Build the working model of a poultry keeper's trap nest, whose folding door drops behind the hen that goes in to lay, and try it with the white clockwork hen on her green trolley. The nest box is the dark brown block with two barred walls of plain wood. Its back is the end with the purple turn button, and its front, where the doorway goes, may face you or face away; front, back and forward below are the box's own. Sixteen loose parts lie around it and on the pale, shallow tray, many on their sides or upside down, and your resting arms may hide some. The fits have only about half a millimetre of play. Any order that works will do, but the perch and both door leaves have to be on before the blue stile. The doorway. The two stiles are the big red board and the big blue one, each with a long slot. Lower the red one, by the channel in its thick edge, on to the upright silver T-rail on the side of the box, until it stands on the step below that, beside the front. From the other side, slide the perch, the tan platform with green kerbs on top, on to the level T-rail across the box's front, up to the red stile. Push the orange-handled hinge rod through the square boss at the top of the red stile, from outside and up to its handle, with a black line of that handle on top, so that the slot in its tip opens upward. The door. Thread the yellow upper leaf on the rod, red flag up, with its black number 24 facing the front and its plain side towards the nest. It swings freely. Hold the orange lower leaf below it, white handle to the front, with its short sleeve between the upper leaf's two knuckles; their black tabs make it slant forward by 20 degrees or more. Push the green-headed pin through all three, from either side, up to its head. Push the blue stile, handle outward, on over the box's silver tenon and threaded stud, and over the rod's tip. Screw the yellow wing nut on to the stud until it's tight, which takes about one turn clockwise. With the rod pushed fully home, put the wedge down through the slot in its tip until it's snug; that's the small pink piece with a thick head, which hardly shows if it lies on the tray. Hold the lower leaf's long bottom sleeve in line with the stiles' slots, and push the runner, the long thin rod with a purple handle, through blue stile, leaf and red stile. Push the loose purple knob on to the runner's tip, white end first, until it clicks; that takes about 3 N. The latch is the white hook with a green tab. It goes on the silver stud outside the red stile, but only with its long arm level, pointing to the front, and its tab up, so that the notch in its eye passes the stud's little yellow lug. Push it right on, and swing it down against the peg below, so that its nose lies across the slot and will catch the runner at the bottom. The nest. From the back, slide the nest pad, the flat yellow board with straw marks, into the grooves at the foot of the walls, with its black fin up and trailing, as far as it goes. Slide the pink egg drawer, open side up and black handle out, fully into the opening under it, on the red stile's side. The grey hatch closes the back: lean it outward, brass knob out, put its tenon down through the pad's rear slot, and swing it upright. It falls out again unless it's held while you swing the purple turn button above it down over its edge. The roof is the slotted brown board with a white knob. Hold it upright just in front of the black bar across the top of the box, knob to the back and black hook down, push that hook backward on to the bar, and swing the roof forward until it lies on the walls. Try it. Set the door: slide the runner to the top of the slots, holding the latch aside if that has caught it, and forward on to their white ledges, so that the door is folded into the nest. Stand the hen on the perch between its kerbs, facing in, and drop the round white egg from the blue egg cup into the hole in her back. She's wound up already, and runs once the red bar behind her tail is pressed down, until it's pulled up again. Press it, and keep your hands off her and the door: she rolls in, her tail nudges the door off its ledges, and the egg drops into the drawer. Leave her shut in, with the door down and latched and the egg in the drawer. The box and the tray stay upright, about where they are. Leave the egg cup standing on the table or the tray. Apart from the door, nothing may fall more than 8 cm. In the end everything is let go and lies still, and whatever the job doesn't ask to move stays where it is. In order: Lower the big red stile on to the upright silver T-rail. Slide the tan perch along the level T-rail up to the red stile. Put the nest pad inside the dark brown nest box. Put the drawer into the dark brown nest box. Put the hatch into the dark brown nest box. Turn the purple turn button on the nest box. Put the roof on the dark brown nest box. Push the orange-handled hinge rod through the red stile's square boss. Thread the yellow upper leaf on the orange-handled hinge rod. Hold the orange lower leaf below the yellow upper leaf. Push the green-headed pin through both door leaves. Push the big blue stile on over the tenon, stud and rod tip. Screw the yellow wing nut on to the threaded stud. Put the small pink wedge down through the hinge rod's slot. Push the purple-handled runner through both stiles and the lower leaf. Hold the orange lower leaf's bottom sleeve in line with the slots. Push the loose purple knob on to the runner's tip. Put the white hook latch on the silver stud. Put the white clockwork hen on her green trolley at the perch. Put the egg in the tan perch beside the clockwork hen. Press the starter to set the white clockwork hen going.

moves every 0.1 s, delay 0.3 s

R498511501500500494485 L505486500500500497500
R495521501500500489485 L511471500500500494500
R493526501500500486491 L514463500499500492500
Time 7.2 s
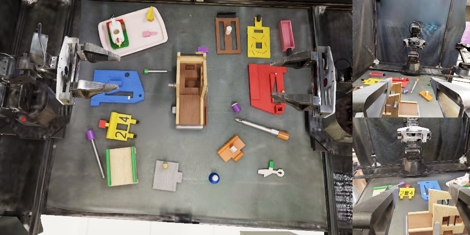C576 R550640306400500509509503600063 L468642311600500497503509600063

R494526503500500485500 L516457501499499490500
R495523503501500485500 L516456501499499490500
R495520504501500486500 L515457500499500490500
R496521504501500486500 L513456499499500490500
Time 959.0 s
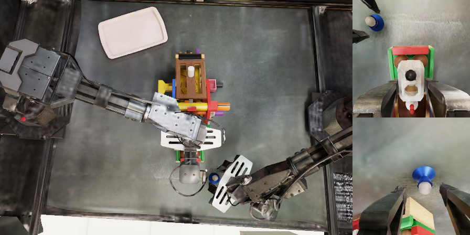C576 R528712257478597514445499416040 L508702281501600501600499499038

L502496501
L503496501
L503497501
L502496501
L502496501
L503496501
L502496501
L502496501
L503497501
L503496501
L503496501
L503496501
L503496501
L502496501
L502496502
L502497501
L502496501
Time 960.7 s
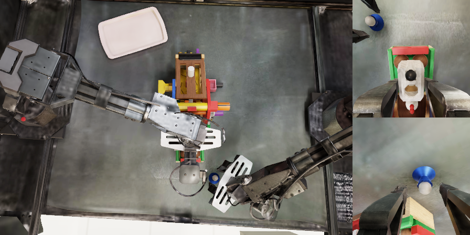C576 R528712257478597514445499416040 L508702281501600501600499499038

L502496501
L502497502
L502497501
L502497501
L502496501499499499507
R500499500 L502497502
R500499500500500500495 L503496502499499499521
R499499499500500500495 L502497502499499499520
R499499499500500500494 L502497502499499499512
R500500499500500500494 L501497502
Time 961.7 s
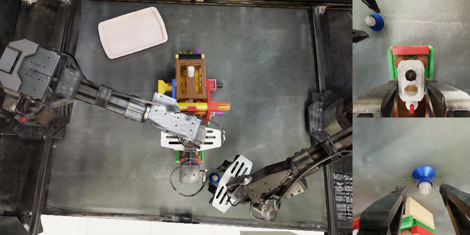C576 R528712257478597514445499416038 L508702281501600501600499499045

R499498499500500501494 L501497502
R499499499500500500494 L500496502
R500499499500500500494 L500496502
R499499499500500500494 L500497503
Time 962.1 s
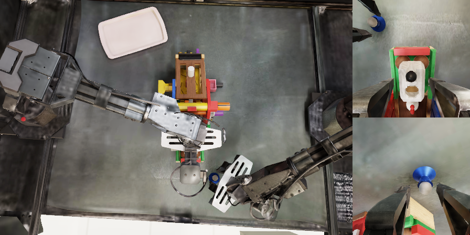C576 R528712257478597514446500416030 L509702281502600500600498499057

R499499499500500500494 L500496503
R499499498500500500494 L500497502
R499499498500500500494 L500497502
R499499498499500500494 L500497502
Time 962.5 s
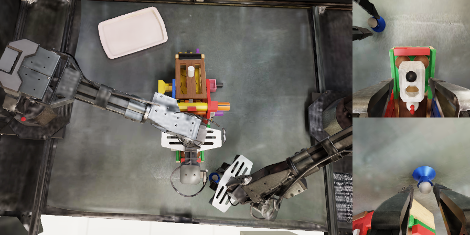C576 R528712257478597514445500416022 L509702281502600500600498499057

R499500498499500500494 L500497502
R499499499500500501494 L500496503
R499499499500500501495 L500497502
R499500498500500500495 L500498502
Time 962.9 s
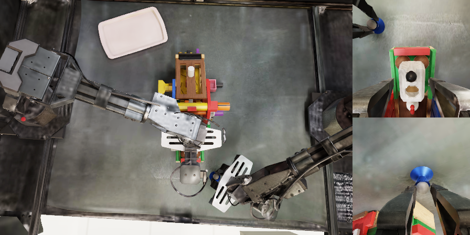C576 R528712257478597514445500416015 L509702281502600500600498500057

R500500498500500500495 L500498502
R500500498500500500495 L500498502
R499500498499500500507 L500498503
L500498502
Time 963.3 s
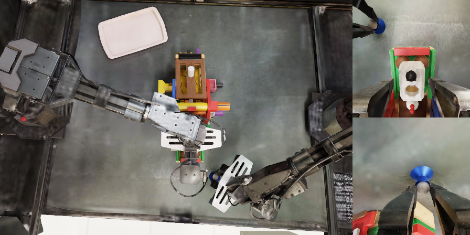C576 R528712257478597514445500416014 L509701280502600500600498500057

L500498502
L500498502
L501498503
L500498502
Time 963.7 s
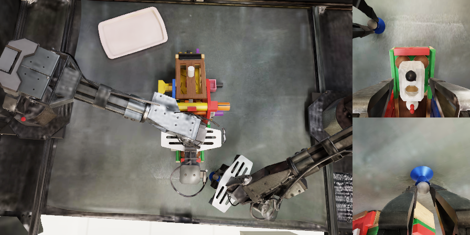C576 R528712257478597514445500416014 L509701281502600500600498500057

L500498502
L500498501
L500498502
L500498502
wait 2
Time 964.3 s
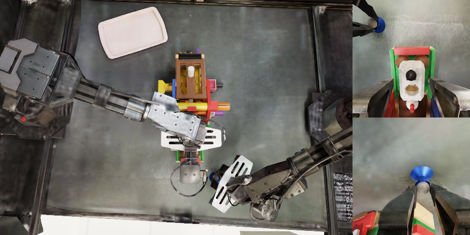C576 R528712257478597513445499416014 L509701281502600500600498500057

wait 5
R500497500 L499490499
R500494501 L499478498501501501500
R501491500 L498469498
R500489500 L499463497500501498500
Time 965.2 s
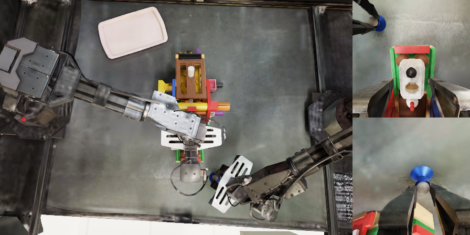C576 R528712256478597513445499416014 L508700281502600500600498500057

R499480500 L492457500499500495500
R499471500 L485454502498500493500
R499470500 L478459504498501493500
R499472499 L474466507498501493500
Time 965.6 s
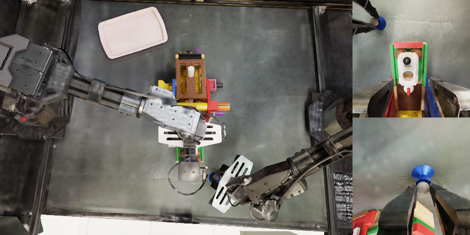C576 R528710257479597514446500416014 L506689282502600500600498500057

R499475500 L475472505498501494500
R499475500 L473476506498500494505
R500475500 L471478507498500494505
R500476500 L472480507498501494500
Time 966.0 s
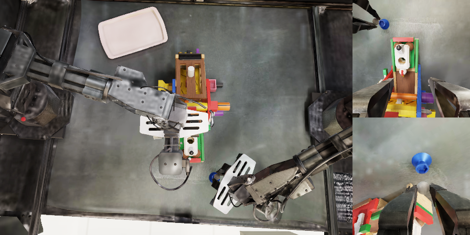C576 R528702257479597514445500416014 L498674285512599498599488501057

R500482500 L470483507498501494500
R499489500 L468485508498500493500
R499492499 L469488508498500494500
R500494500 L468492508498501494500
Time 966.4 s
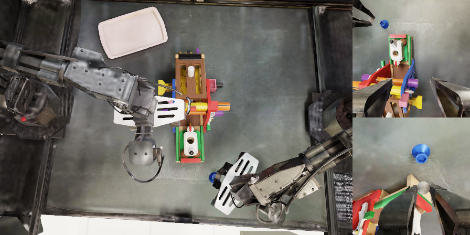C576 R528696257479597514445500416014 L487665288520598495598480501062

R500494500 L466495509498501494500
R500494499 L467497508498500494500
R500494499 L467501509498500495500
R500494499 L466505509498500495500
